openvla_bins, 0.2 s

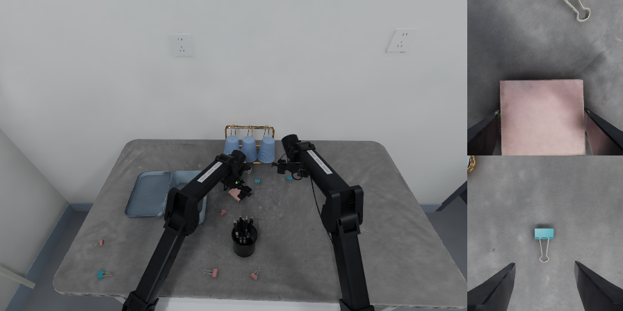R 249 78 1004, 12 38 92, 97 14 -18, 49. L 20 160 1027, 22 56 80, 67 51 -54, 67. Camera 854, -2 -71 -71

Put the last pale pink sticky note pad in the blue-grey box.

128 128 128 128 128 128 128 122 118 110 127 126 129 66
